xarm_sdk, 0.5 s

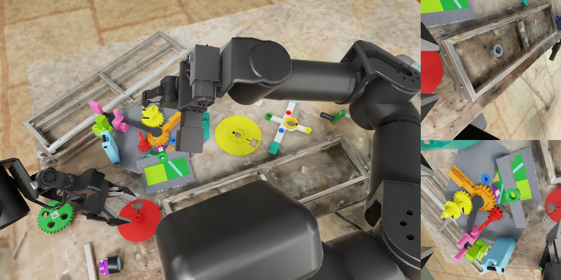R 459 -13 305, 47 30 -83, 17 89 42, 82. L 323 148 116, -32 -66 -68, -89 46 -3, 53. Camera 12 44 877, 48 -18 -86, -35 -94 0
right.set_servo_cartesian([458.7, -13.1, 304.8, 152.8, 21.5, 158.4])
right.set_gripper_position(654)
left.set_servo_cartesian([323.3, 148.1, 116.1, -177.6, -47.1, -119.2])
left.set_gripper_position(419)

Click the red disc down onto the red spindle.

right.set_servo_cartesian([439.0, -38.3, 326.4, 149.2, 6.2, 144.1])
right.set_gripper_position(737)
left.set_servo_cartesian([346.8, 161.9, 63.8, -179.7, -44.7, -138.0])
left.set_gripper_position(412)
